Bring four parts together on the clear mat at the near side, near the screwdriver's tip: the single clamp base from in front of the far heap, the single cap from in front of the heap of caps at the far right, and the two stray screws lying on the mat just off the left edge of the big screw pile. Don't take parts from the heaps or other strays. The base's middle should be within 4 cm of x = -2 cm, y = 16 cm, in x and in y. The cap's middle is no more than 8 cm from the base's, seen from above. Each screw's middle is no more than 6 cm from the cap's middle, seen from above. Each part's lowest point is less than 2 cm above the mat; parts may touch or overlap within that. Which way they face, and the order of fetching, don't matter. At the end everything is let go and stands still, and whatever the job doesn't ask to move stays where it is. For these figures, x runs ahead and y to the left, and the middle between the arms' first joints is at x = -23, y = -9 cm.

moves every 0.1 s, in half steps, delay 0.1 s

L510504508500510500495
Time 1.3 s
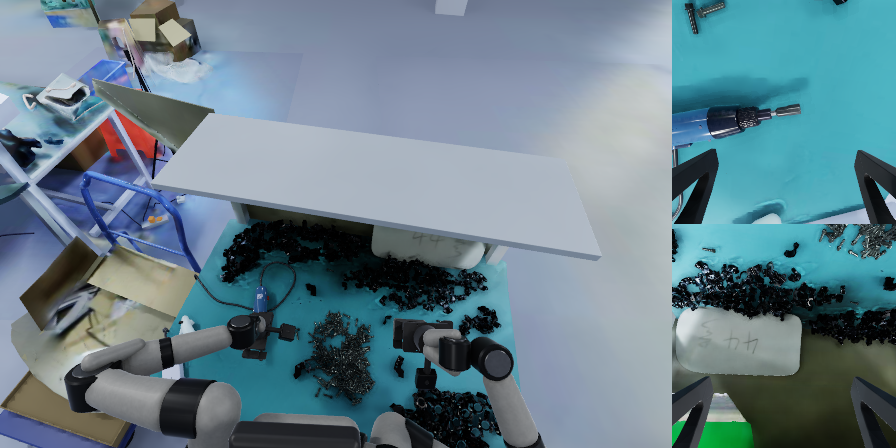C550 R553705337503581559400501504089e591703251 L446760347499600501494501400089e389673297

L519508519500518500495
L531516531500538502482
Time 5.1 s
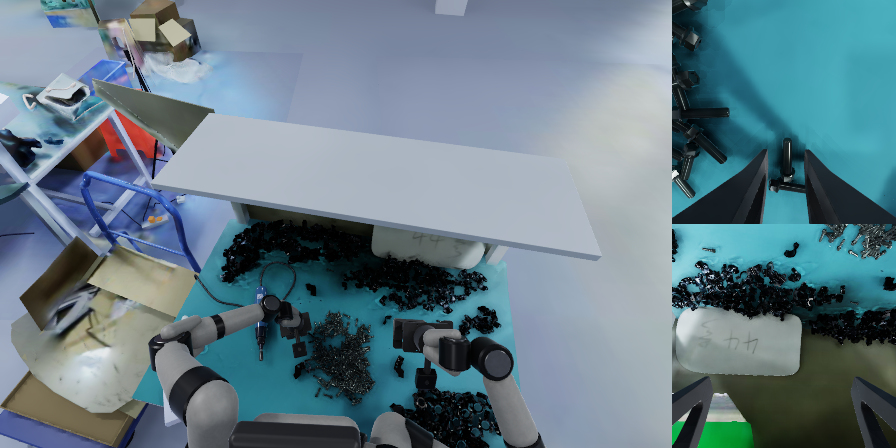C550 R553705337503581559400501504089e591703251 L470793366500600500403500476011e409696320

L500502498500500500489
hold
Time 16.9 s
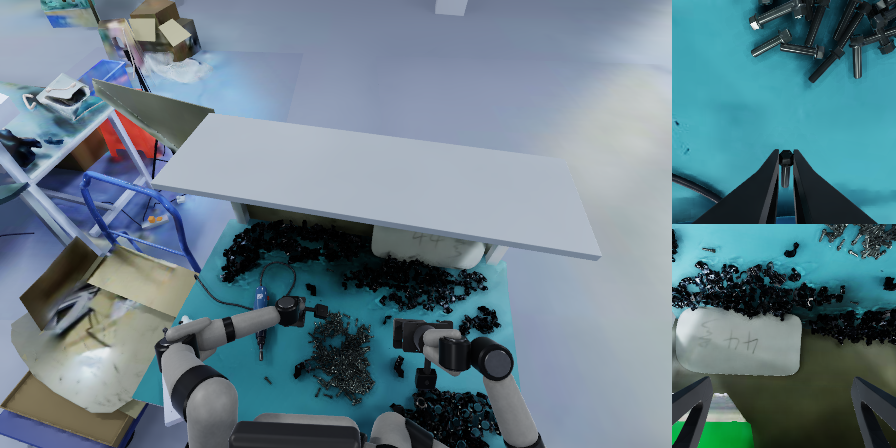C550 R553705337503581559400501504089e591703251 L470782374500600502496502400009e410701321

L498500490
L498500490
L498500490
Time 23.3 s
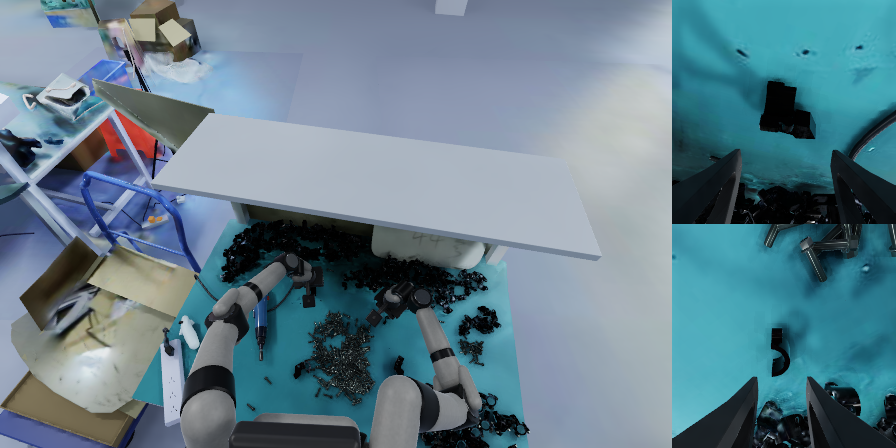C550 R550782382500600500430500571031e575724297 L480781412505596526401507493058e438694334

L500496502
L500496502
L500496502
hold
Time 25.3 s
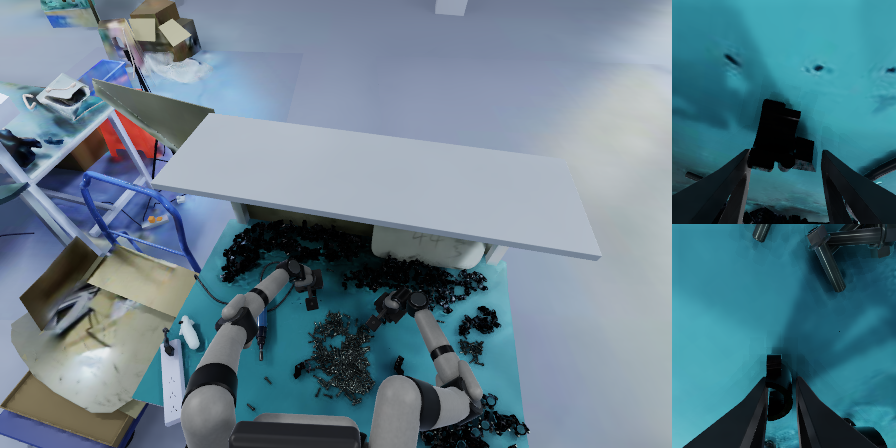C550 R550792382499600500430499572012e576720299 L480789414505596527402510483032e443699334

R500502498500498498489 L504508494498500500469
R500500498500498498489 L502508494498500500469
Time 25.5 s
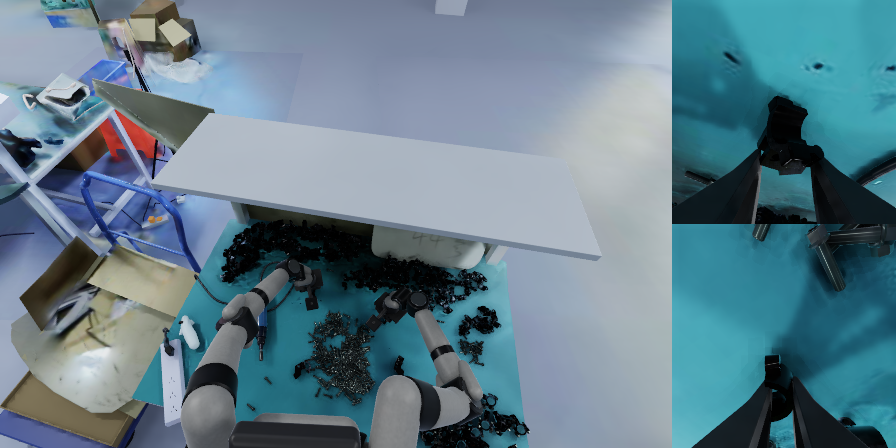C550 R550792382499600500430499572012e576720299 L480789414505596527402510483032e443699334

R500502498500498500489 L502506494498500500469
R500480498 L504484494
R500456498 L502462496
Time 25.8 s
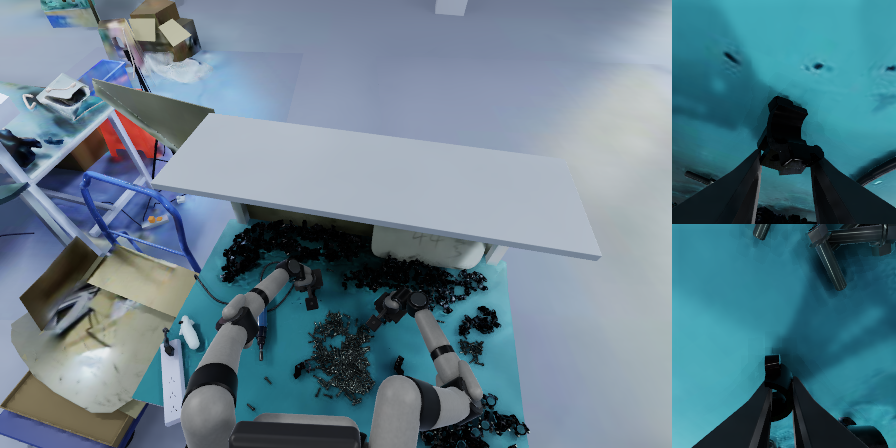C550 R551792382500600500430500571012e577720299 L481790413506596526402511483032e442699334

R500440500 L496440504
R502436502e522454505 L483424519506498502490
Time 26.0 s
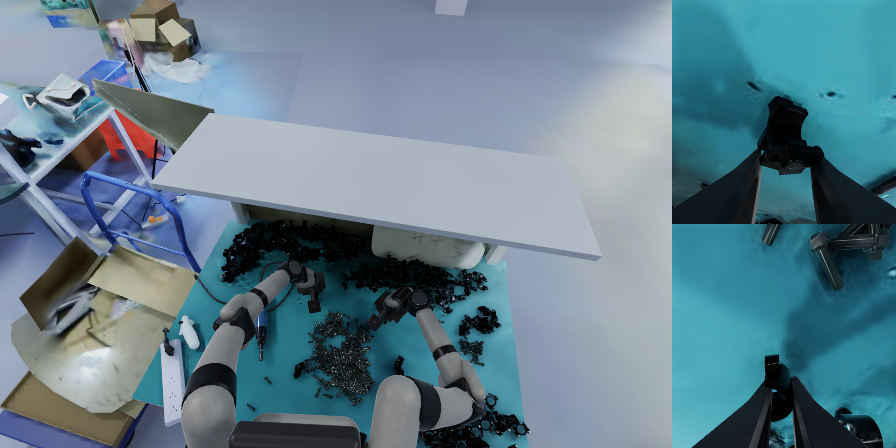C550 R550785382499600500429499571012e579716299 L483785411508597524402512484032e439696334

R502460502e516464505 L481444521506496504490
R504482502 L483474513
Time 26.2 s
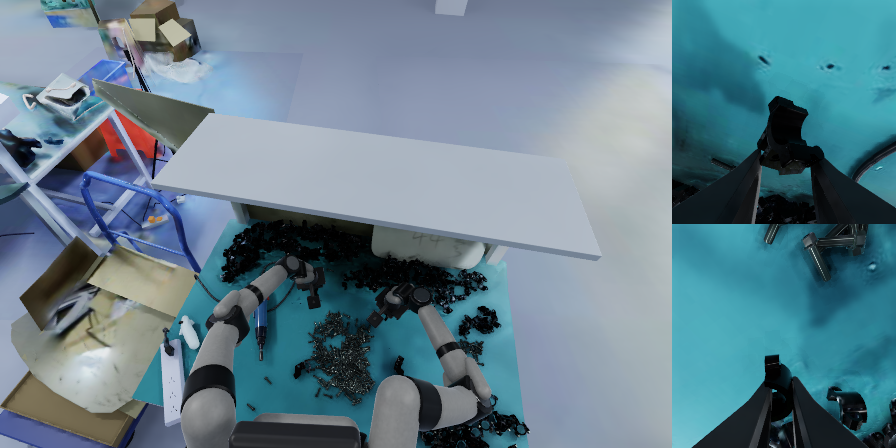C550 R551781382501600500430500571012e580714299 L482780412507596526402512484032e438695334

L488490507
R494502498 L490492506
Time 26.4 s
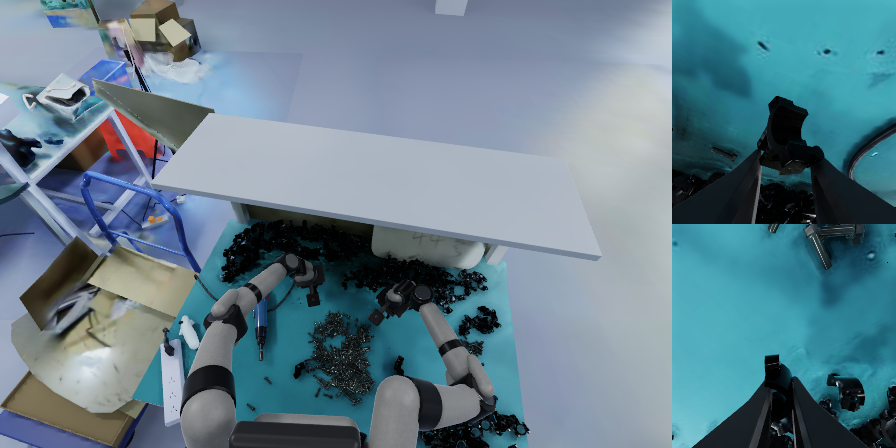C550 R551781382501600501430500571012e580713299 L482780412507596526402511484032e437694334

R494502498 L490492508
R494502498 L490492508
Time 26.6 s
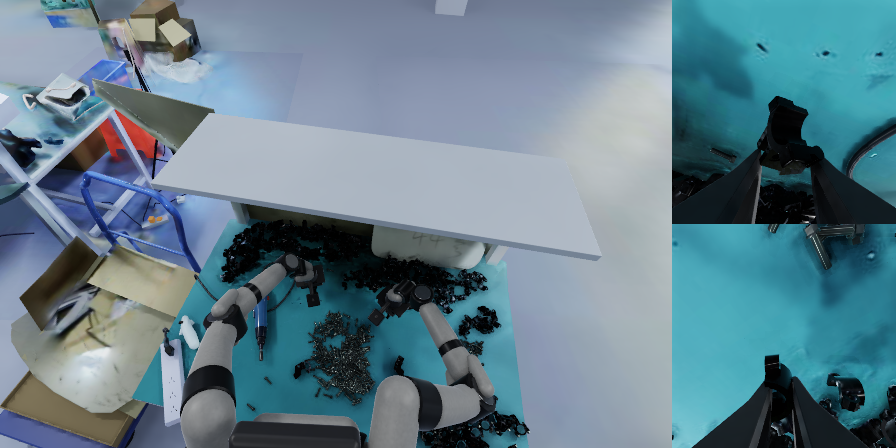C550 R551781382501600501430500571012e580713299 L482780412506596526402511484032e437694334

R496502498 L492492506
R496502498 L492494504
L494496504
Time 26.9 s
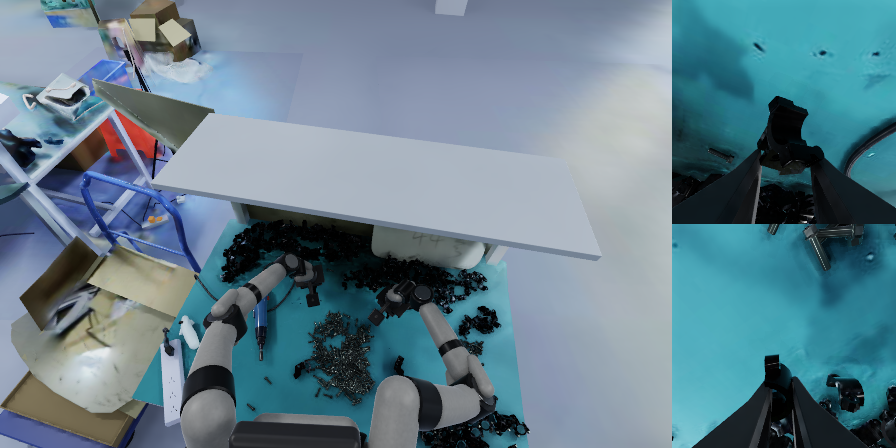C550 R551781382500600500430500571012e580713299 L481780412505596526402510483032e437694334

L500496504
L504496502
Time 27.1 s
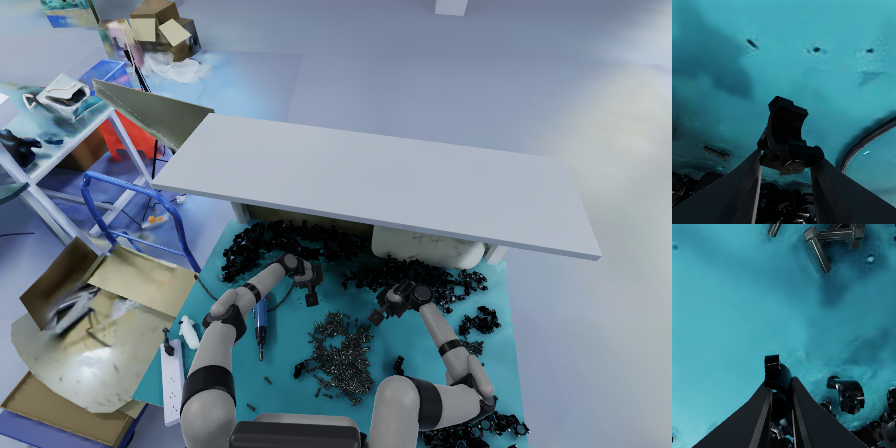C550 R551781382500600500430500571012e580713299 L480780413505596526402510483032e437694334

L502496502
hold
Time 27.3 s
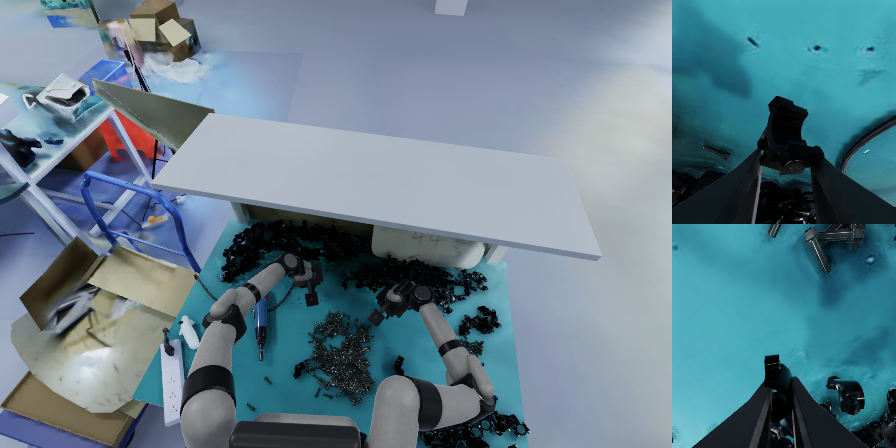C550 R551781382500600500430500571012e580713299 L480780413505596526402510483032e437694334

hold
hold
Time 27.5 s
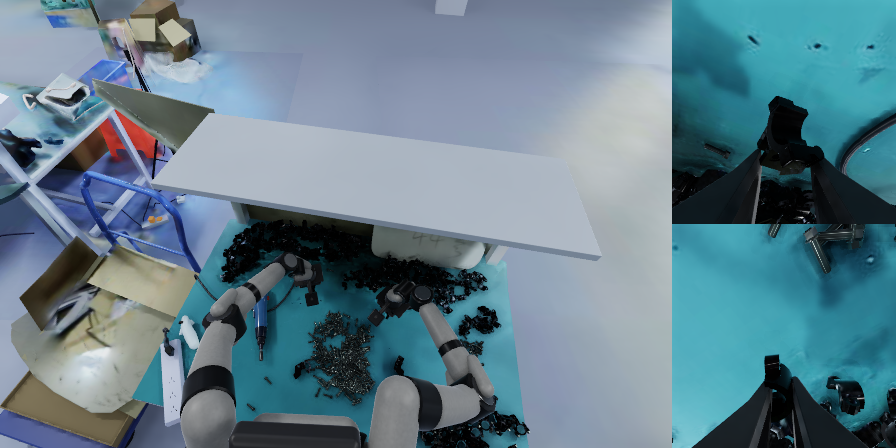C550 R551781382500600500430500571012e580713299 L480780413505596526402510483032e436694334

hold
R496498498 L491494484
R494494496 L483488469
R488492491 L453482438498500504490
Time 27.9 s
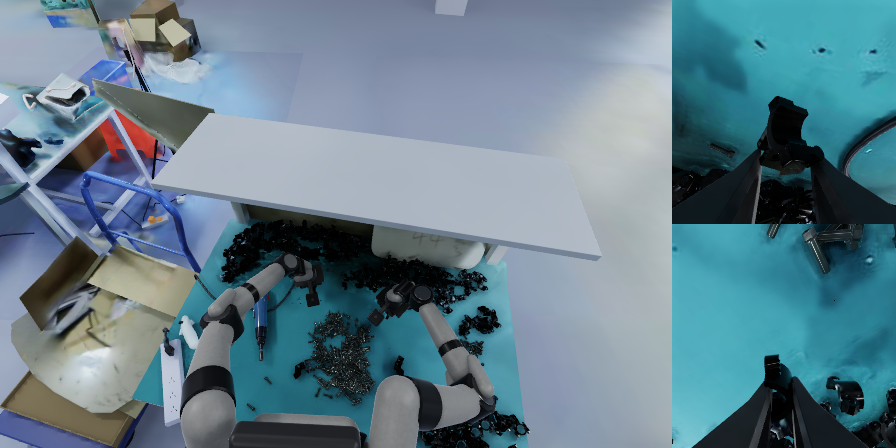C550 R549781382499600501430499571012e580713299 L481778408507596526402511484032e430692332

R483492489e508476502 L424480417498498508490
R483494485e510472502 L409480400497498512490
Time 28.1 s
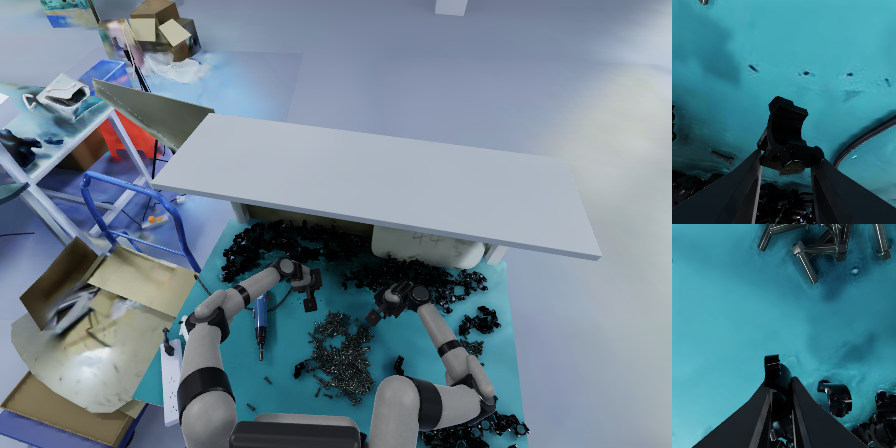C550 R546781380499600499429500571012e581711299 L475776398504597525402508485032e420687328

R483488487 L407482398497498516490
R476478491 L415484396495500516490
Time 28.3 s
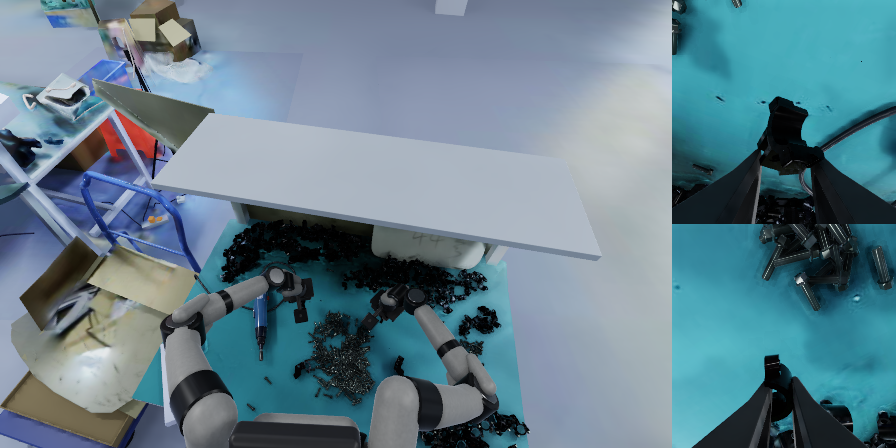C550 R544780379499600500430499571012e582710298 L467775387499597523401503485032e412682323

R463484482 L419486394495500514490
R457492472 L419490394495498516490
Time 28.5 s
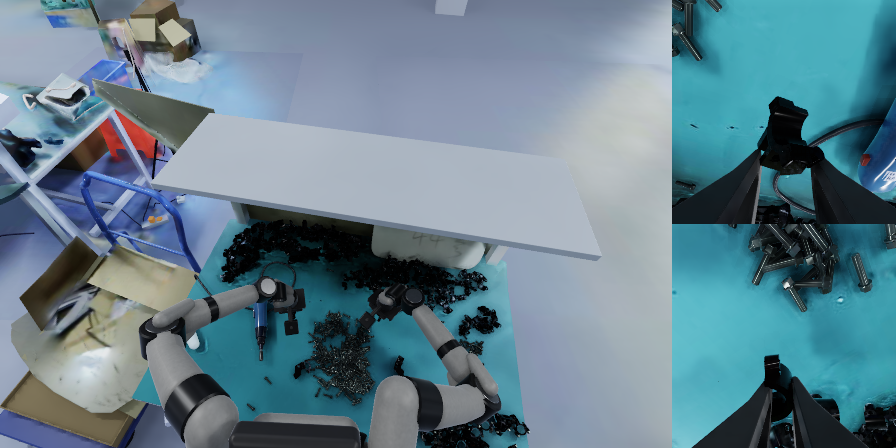C550 R540778378498600501430498571012e582710298 L462774379496597522401499486032e407678319

R463494470e504482500 L417492392495498516490
R465494470e504478502 L421496394495498516490
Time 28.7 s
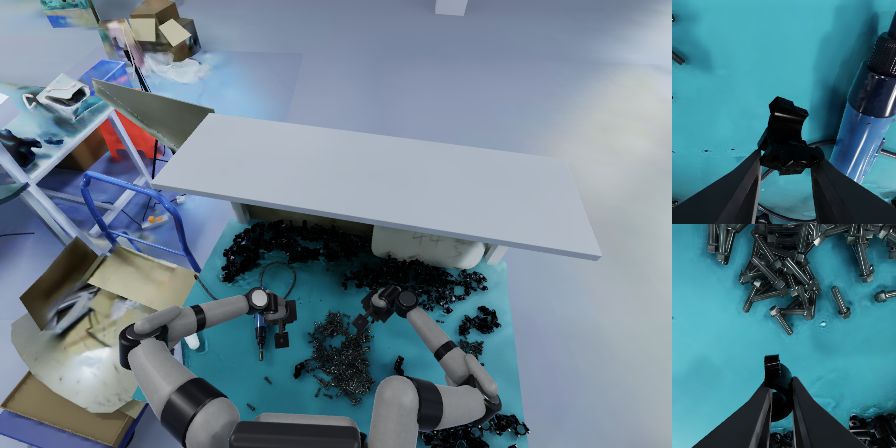C550 R535779374499600500430499571012e582709298 L454773368490598519401493485032e402673312

R465488478 L419498396497500516490
R461480486 L421504396497500514490
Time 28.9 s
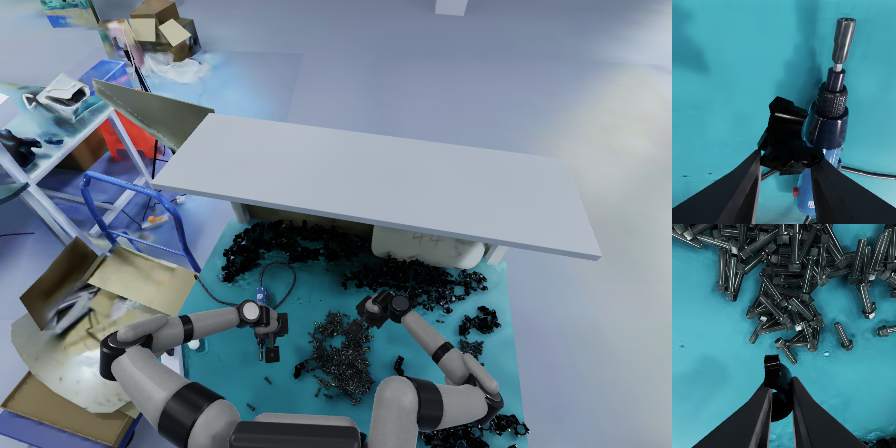C550 R530778371498600500430499571012e582708298 L445774354484597517402486486032e397668304

R461488480 L423508393497498512490
R459494474500498496490 L425518395498498508490
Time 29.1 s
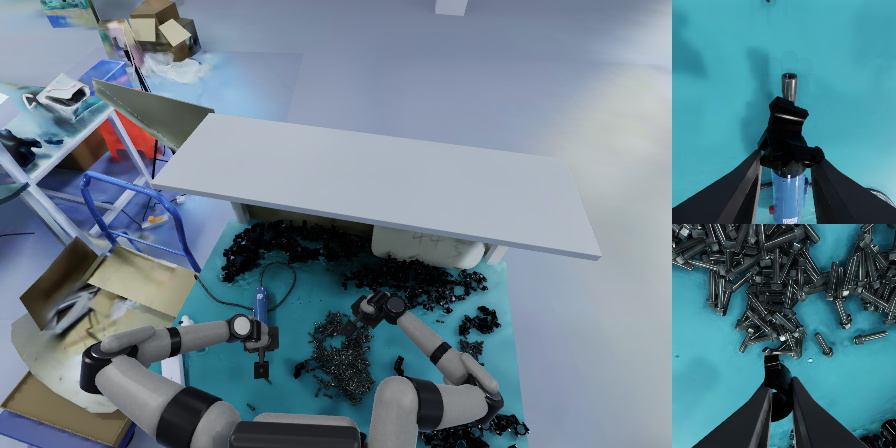C550 R525777369498600500430499571012e582709298 L438775343480597516403482486032e394665298

R459494476e494488510 L427526395
R455494474e493486514 L440540411
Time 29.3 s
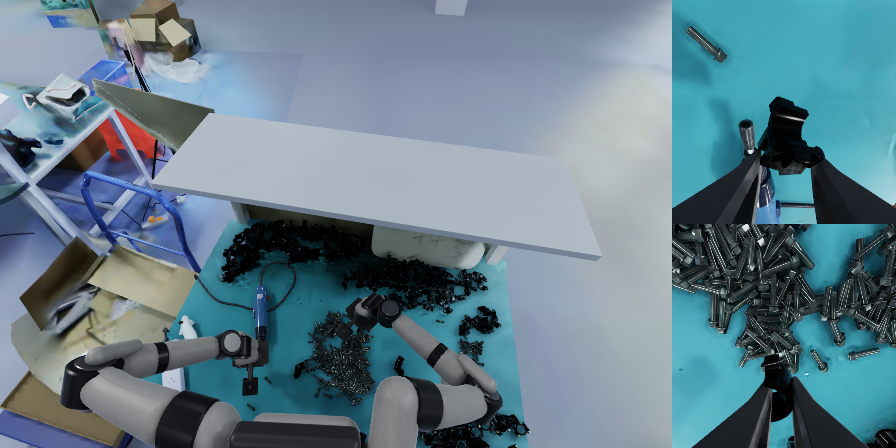C550 R522777366499600499430500571012e582708298 L432777335478596516403480486032e392664292

R457488482 L452548426
R458482492506498498490 L478548459
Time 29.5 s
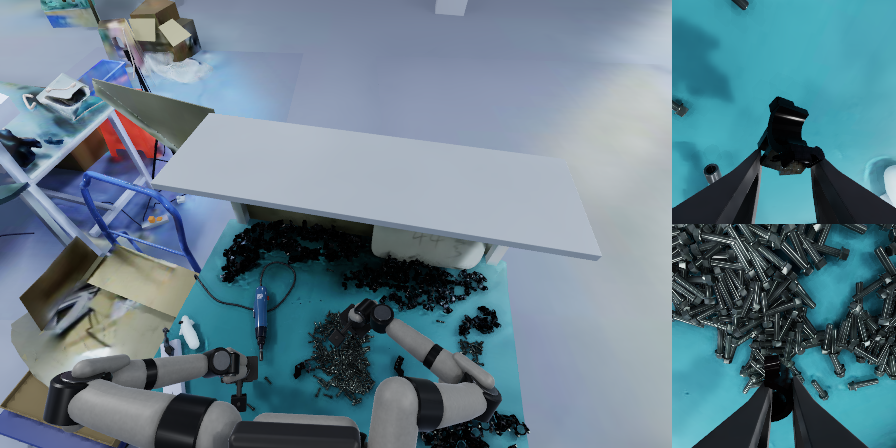C550 R516776363499600499430500571012e581708299 L426782328478596517403480485032e390664288

R455488482 L493548474
R453494474e487494517 L496536492
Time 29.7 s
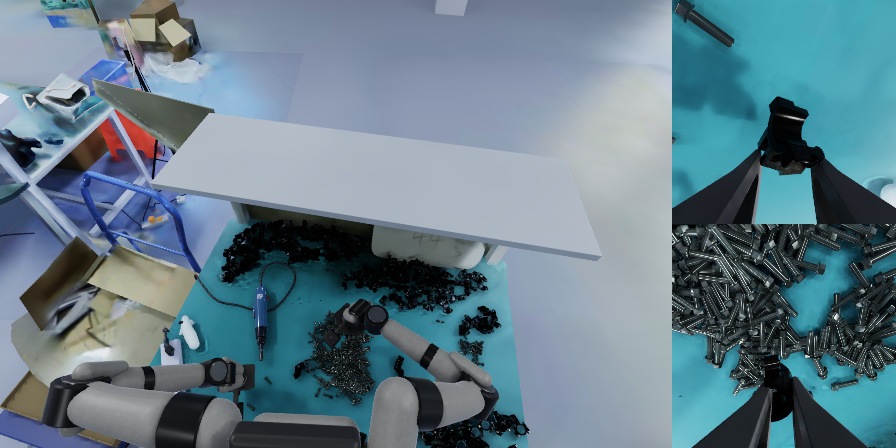C550 R511776360499600499429500571012e579708300 L425786326478596516403480484032e390666289

R455492478e485488521 L506526496
R455490484 L506516496500502500524
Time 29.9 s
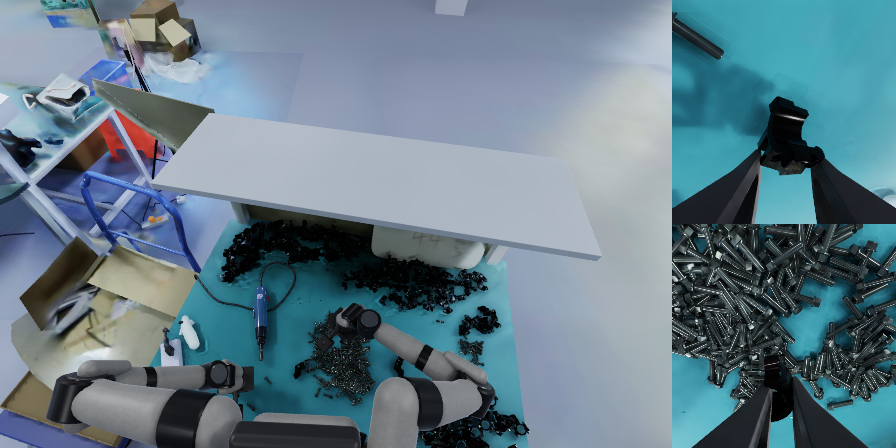C550 R508777356500600497429502570012e578708302 L425787326478596516403480485032e390667290

R456486492 L504508498500502500524
R451492480502496500490 L502504496498502500522
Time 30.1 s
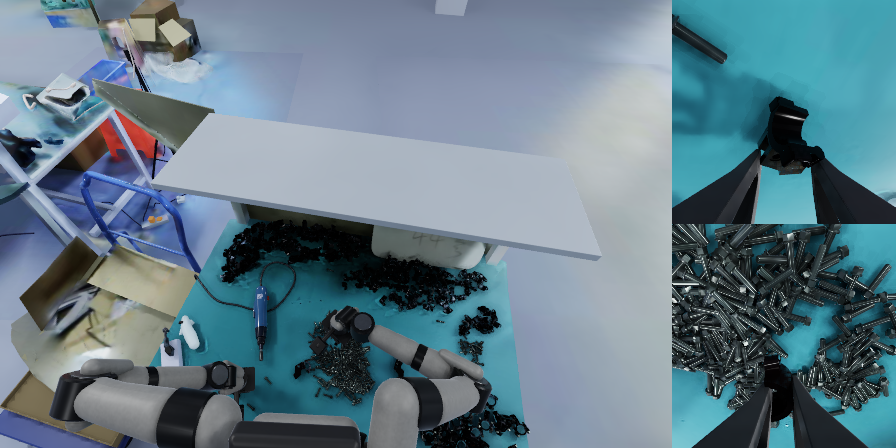C550 R502776355499600499429500570012e576709303 L426788326478596516403480485051e390668291

R453494476e479490525 L502504496498502498505
R455494478e477484529 L502486496
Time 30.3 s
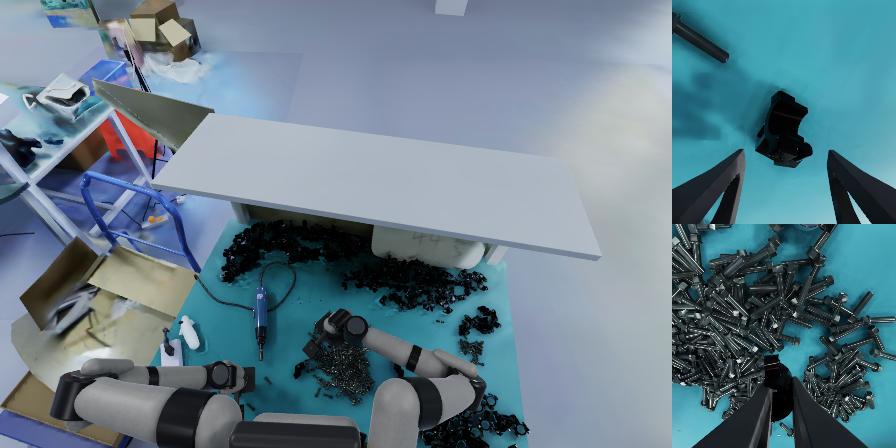C550 R498776352500600498428501569012e575709305 L426788326478596516403480485054e390668291

R455490486 L500466498
R455492488 L486438503
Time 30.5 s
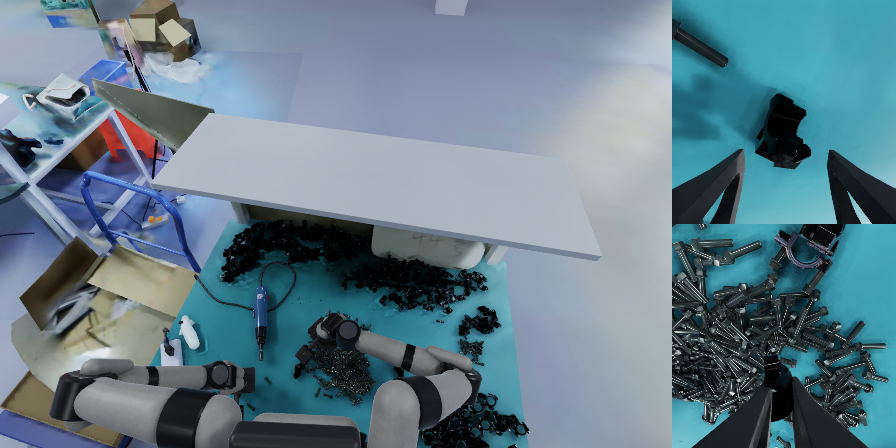C550 R492775350499600499428500569012e572709308 L426784326479596516403481487054e390665288

R453498480 L470422505
R453498478e467488530 L427430513498496496500
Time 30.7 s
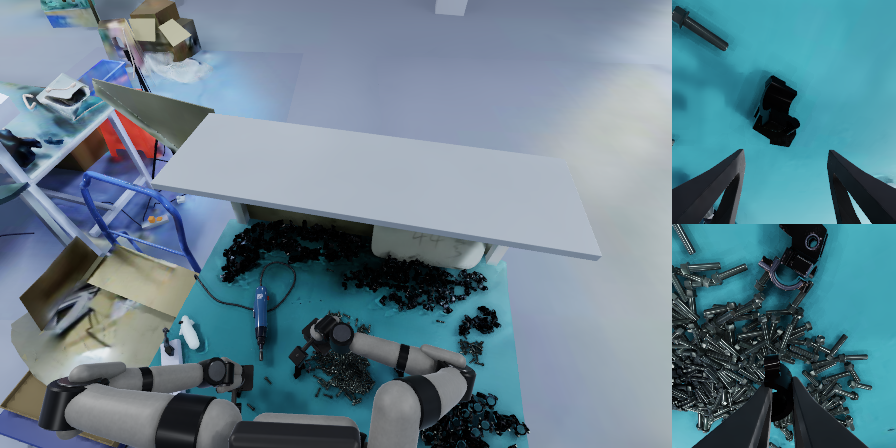C550 R488775348499600499428500569012e570709309 L423778326478596515403480487054e390661283

R453498480502498498490e466482534 L399444521493498488500
R453494486 L371462526489496482500
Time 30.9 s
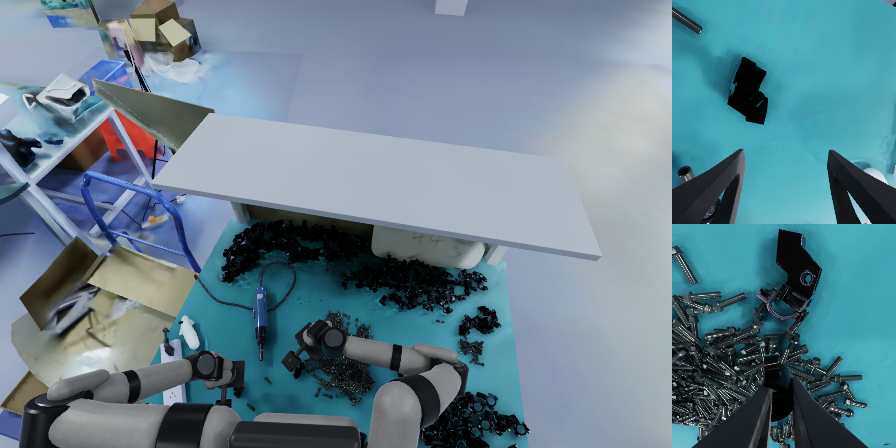C550 R482776344500600498428501569012e566709313 L411772329484598512402485488054e390656276

R451494486 L367474524485496479500
R441500473 L377486520483496477500
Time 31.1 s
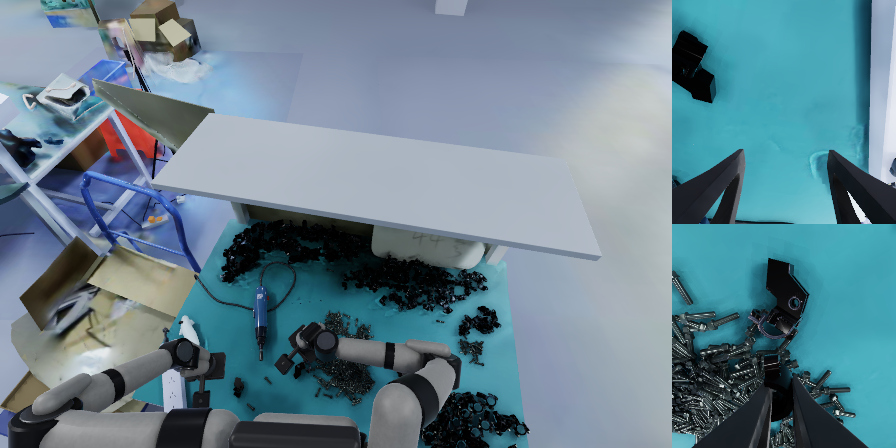C550 R477775342499600499428500569012e562710315 L398769332491599507401492487054e390655276

R428504465e436496537 L381492520483498479500
R406508452502496500490e412498544 L420502508485500485500
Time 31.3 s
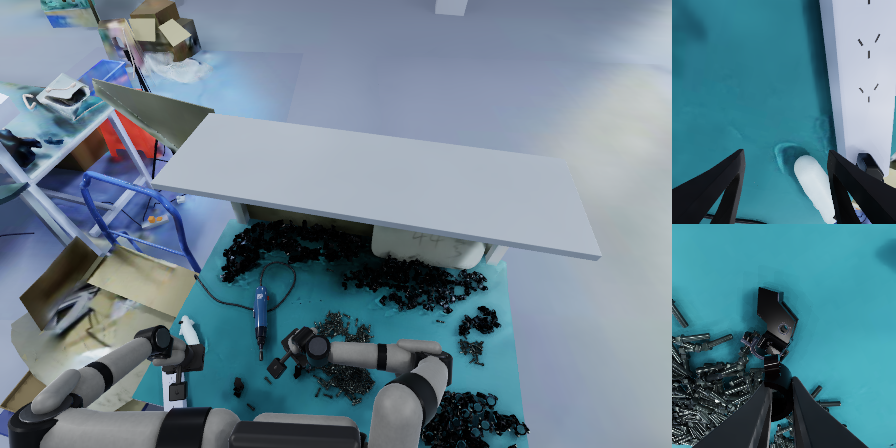C550 R472777338500600498428501569012e557710317 L388768334496600504401497486054e390656278

R392506453504496500490 L450506502490502490500
R382514449 L488506499494502494500
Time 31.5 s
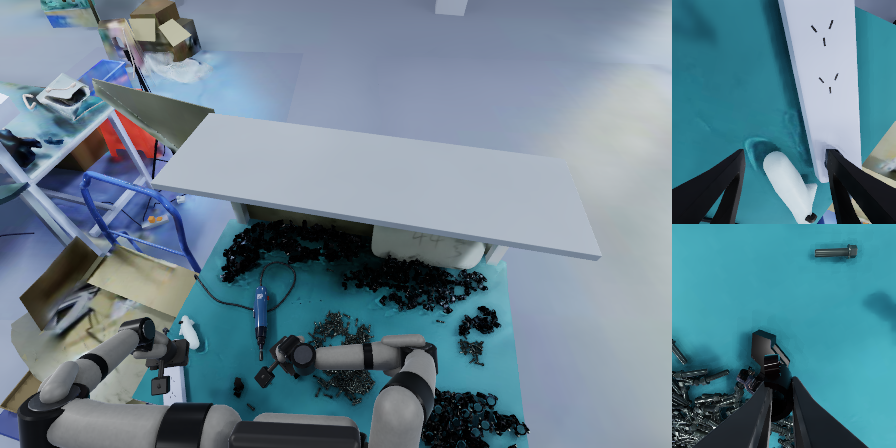C550 R459778333500600500427500569012e545712321 L382768335499600500401499487054e390658281

R383524443 L496506498
R405540448e400522503 L504504496
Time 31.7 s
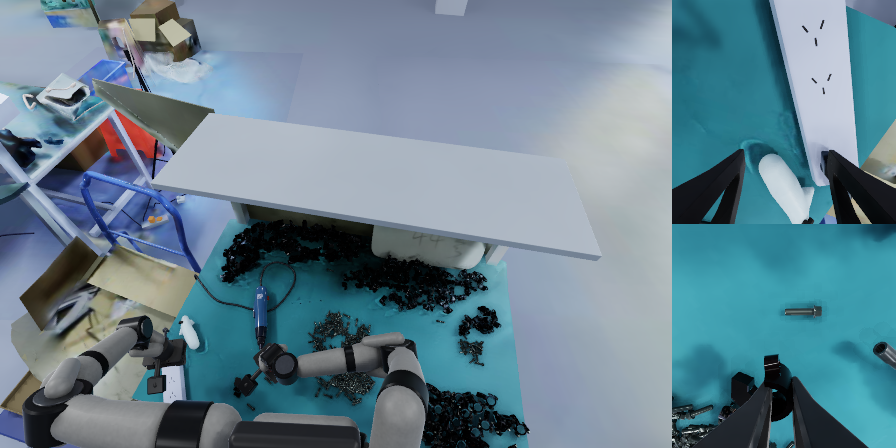C550 R451781328501600500427500569012e536714322 L381768335499600500401499487054e390658282

R422544462e416518496 L506504496
R455540484 L506504494
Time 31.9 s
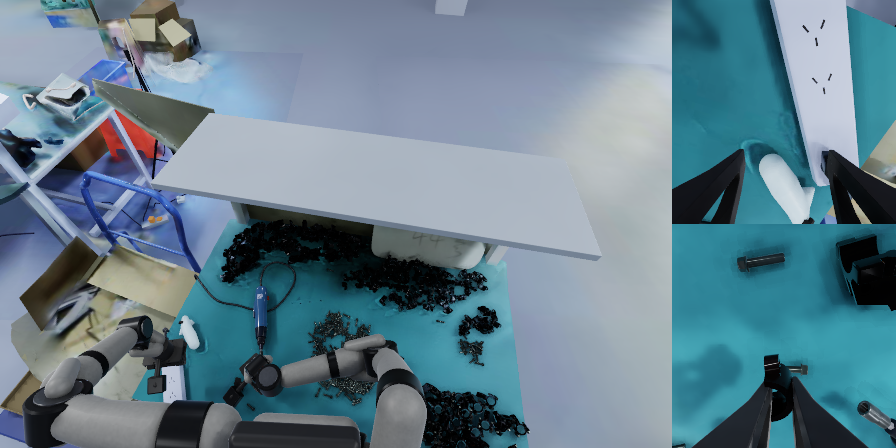C550 R444786324501600500427501568012e528717322 L381768335499600500401499487054e390658282

R478536491 L506504496
R494528498 L504504496
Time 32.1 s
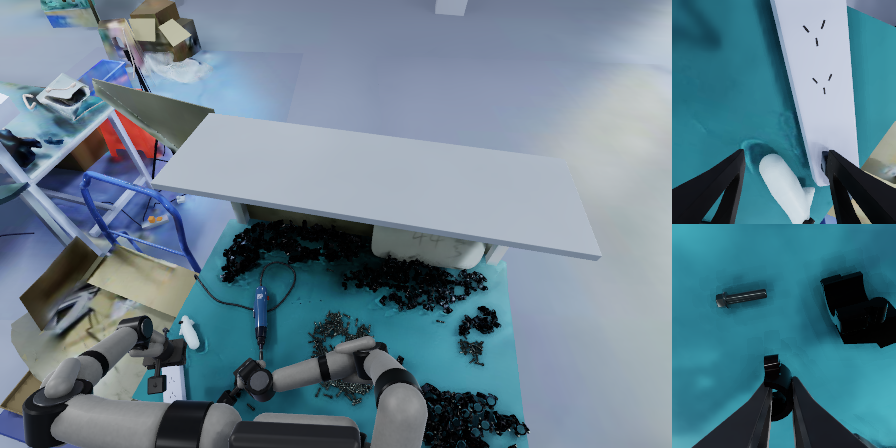C550 R441789323500600500427500569012e525719321 L381768335500600500401500486054e390658282

R500522502 L504502496
R498508502500498502514e496494502
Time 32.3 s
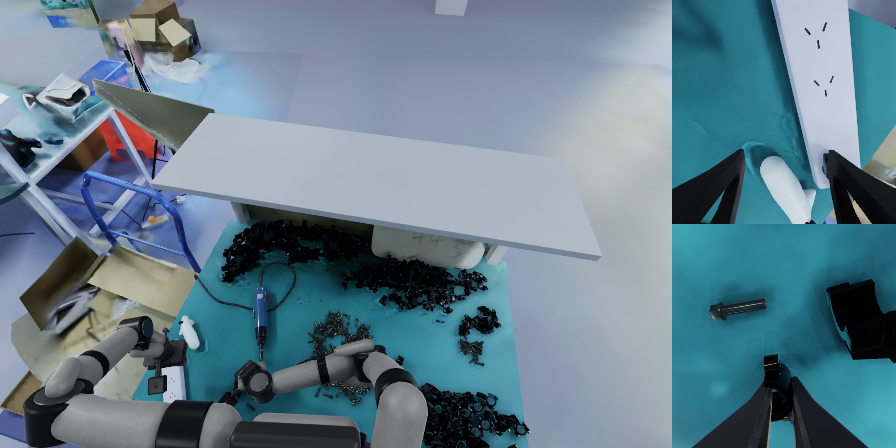C550 R441792322500600499427501569012e525720320 L381768335500600499401500487054e390658282

R498504502502498500514e496492504
R500500504502498500513
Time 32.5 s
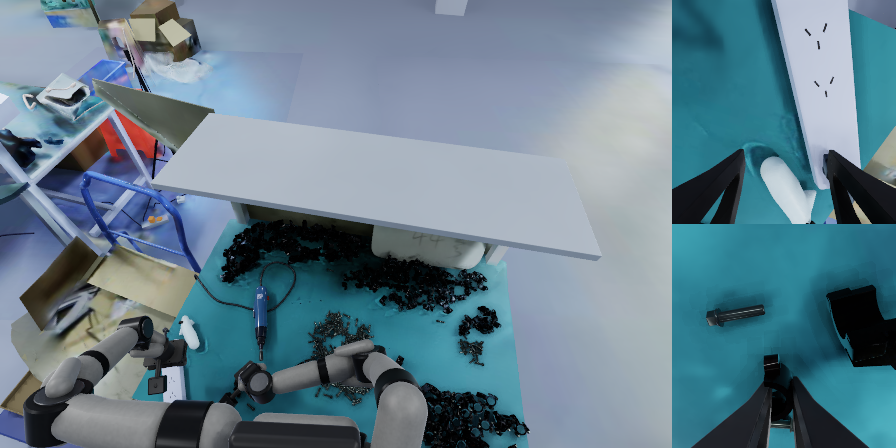C550 R441792322500600499427500568022e524719320 L381768335500600499401500487054e390658282

R500498504
R502498506
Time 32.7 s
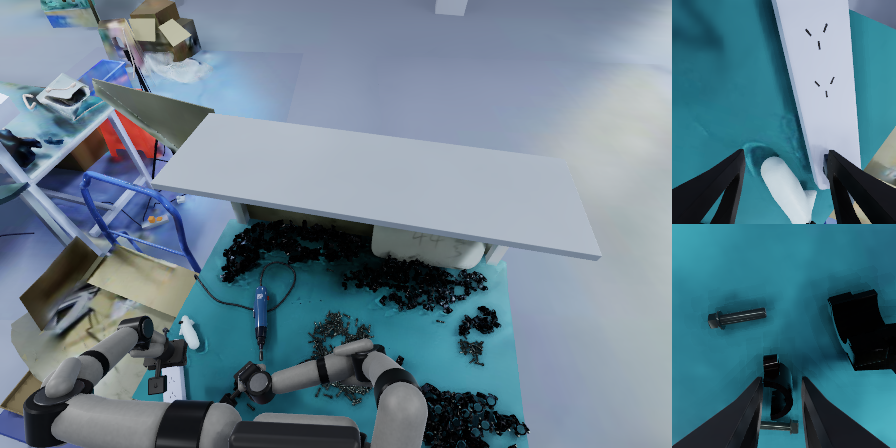C550 R441792322500600499427500568025e524719320 L382768335500600499401500487054e390658282

R502498508
R502500506
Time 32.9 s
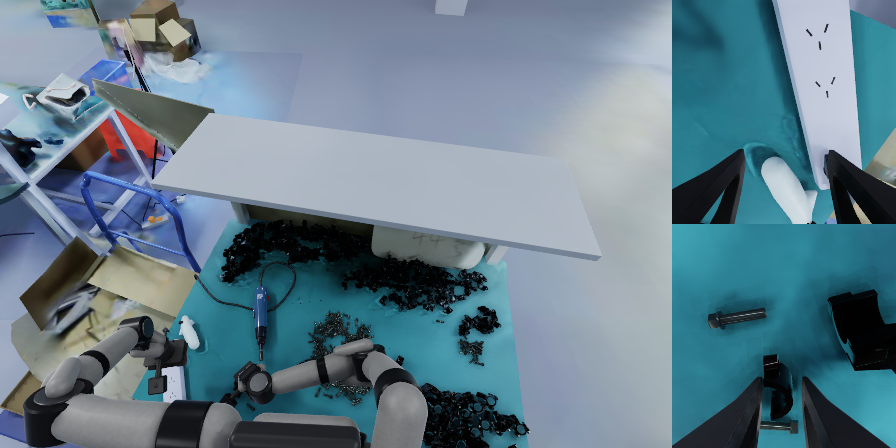C550 R441792322500600499427500568025e524719320 L382768335500600499401500487054e390658282

R502500504
hold
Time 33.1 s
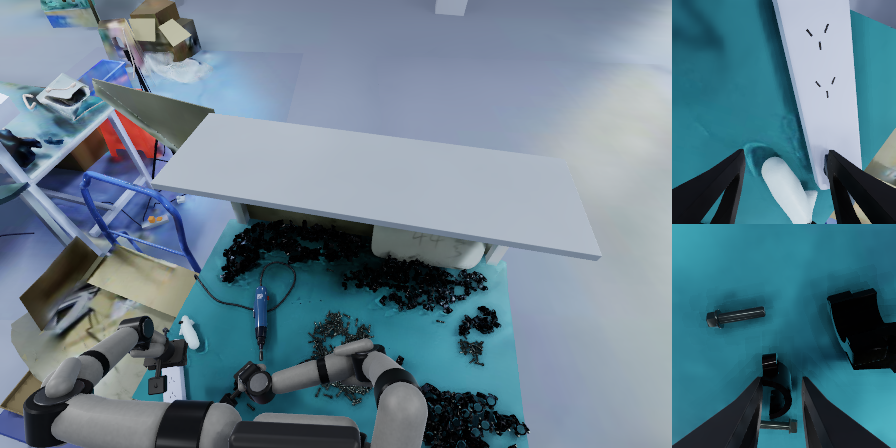C550 R441792322500600500427500568025e524719320 L382768335500600499401500487054e390658282

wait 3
R498486502
R500472500
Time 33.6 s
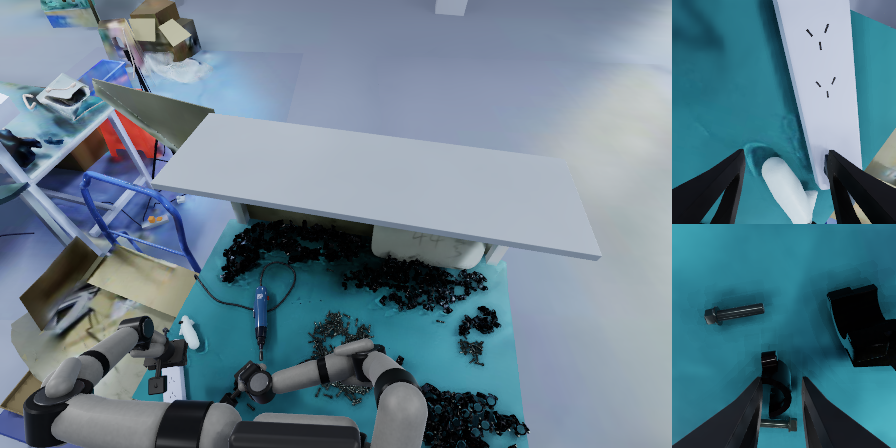C550 R441792323500600500426500568025e525719321 L382768335500600499401500487054e390658282

R502442498500500500506
R506420496500502498506
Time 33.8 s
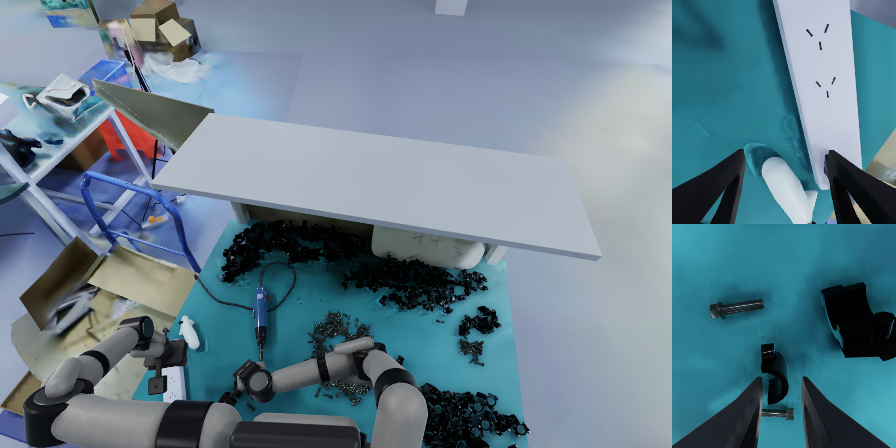C550 R441785322500600500426499568028e525715323 L382768335500600499401500487054e390658282

R510410496500502498536
R514410491500500500533e505424530
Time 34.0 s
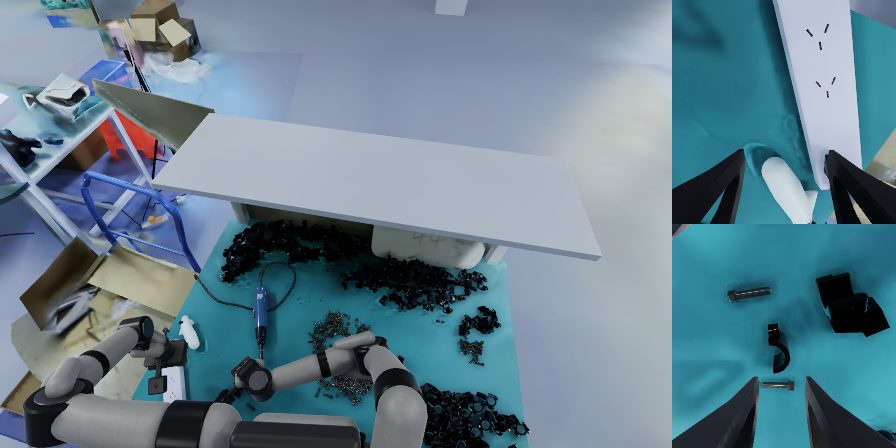C550 R442775322499600500426499568049e526709325 L382768335500600499401500487054e390658282

R518436489498500500529e505432524
R514458497502500498512
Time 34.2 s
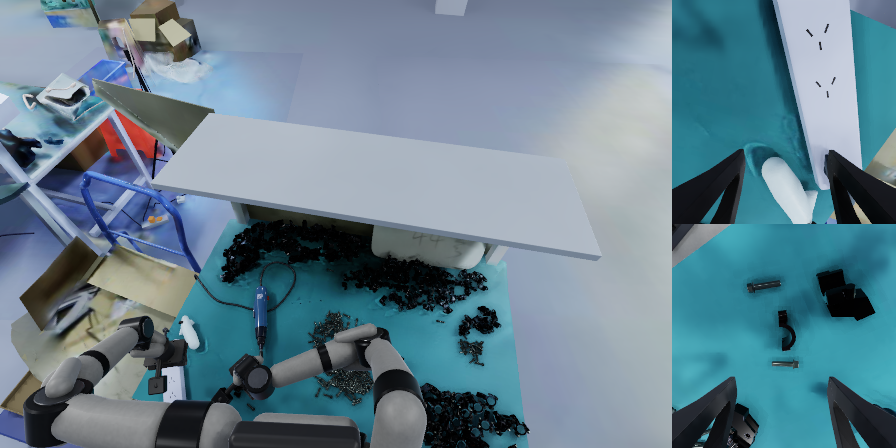C550 R443769321499600500426499567064e526705327 L382768335500600499401500487054e390658282

R508484498500502498506
R506498496
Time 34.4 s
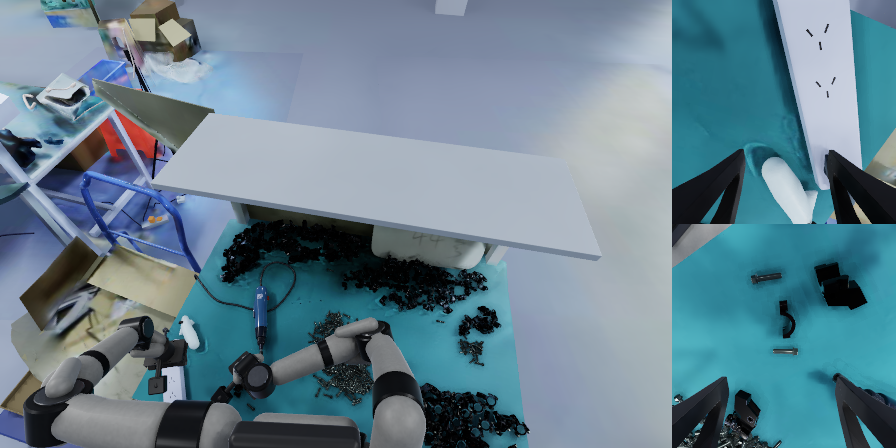C550 R443767322499600502426498567069e526702328 L382768335500600499401500487054e390658282

R504502492
R504502492
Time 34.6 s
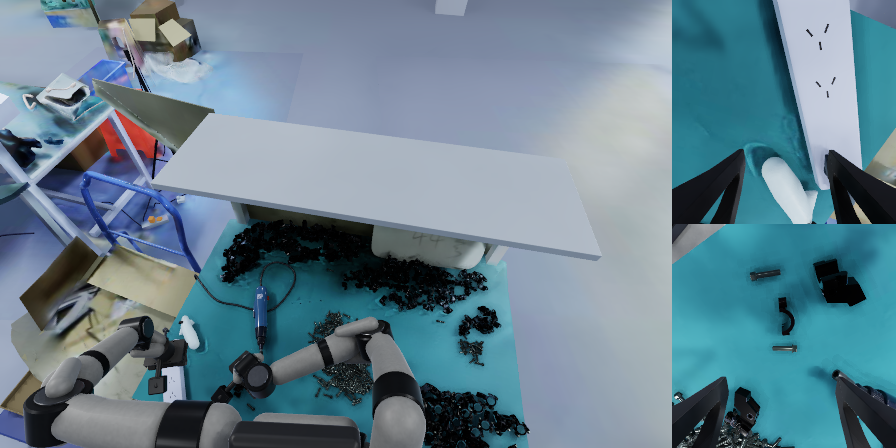C550 R443768322499600502426498568069e526701328 L382768335500600499401500487054e390658282

R504502492
R504502494
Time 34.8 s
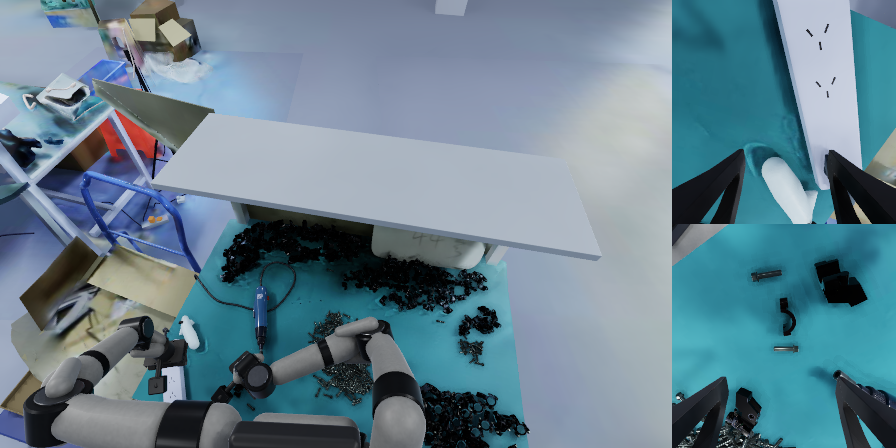C550 R443768321500600501427499568069e526701328 L382768335500600499401500487054e390658282

R502500496
hold
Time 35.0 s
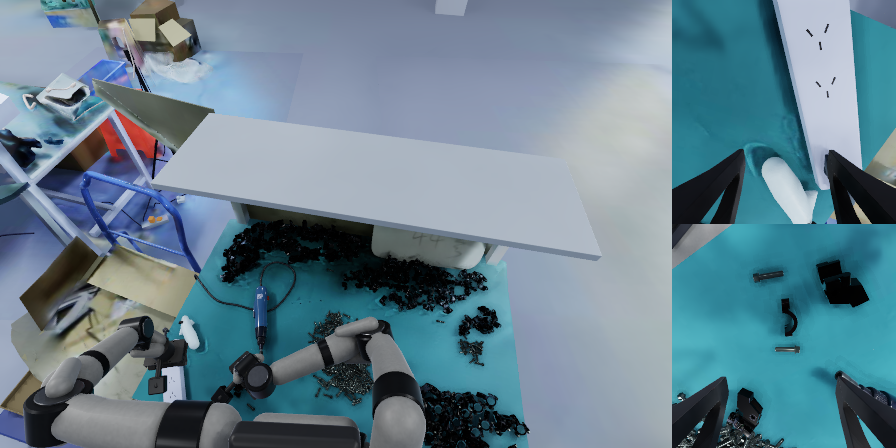C550 R444768321500600501427499568069e526701328 L382768335500600499401500487054e390658282

hold
hold
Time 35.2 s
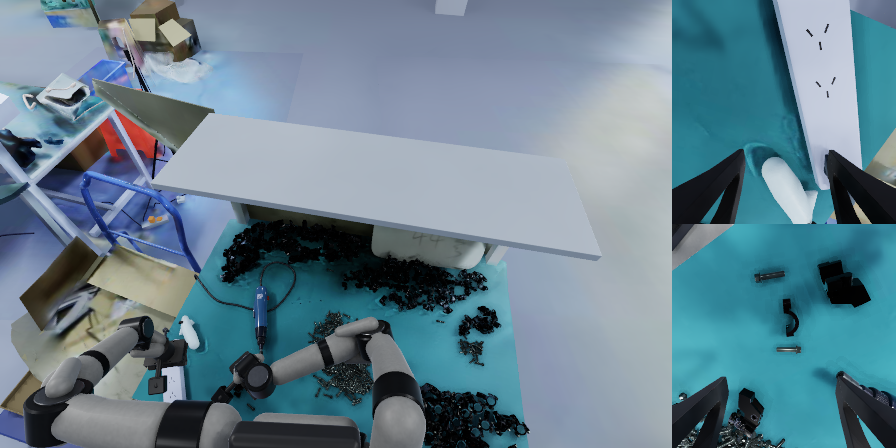C550 R444768321500600501427499568069e526701328 L382768335500600499401500487054e390658282

hold
hold
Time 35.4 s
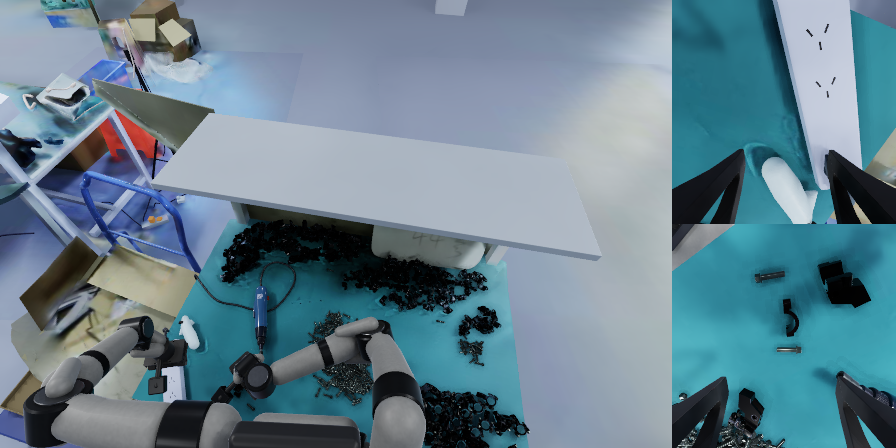C550 R444768321500600501427499568069e526701328 L382768335500600499401500487054e390658282

hold
hold
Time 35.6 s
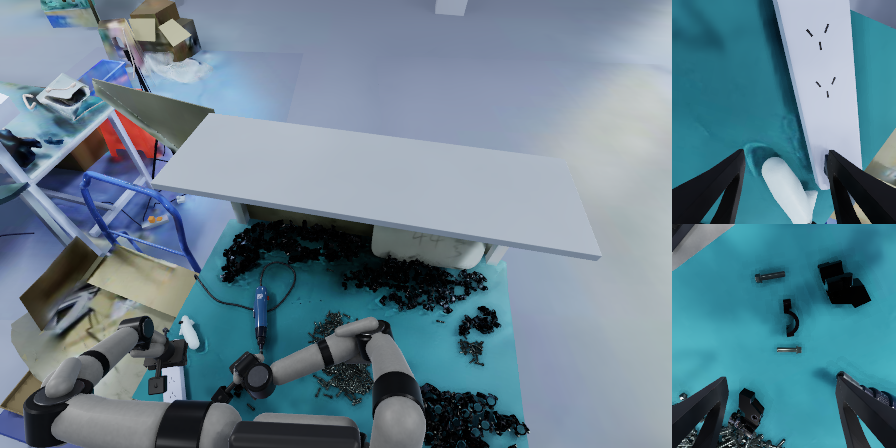C550 R444768321500600501427500568069e526701328 L382768335500600499401500487054e390658282

hold
hold
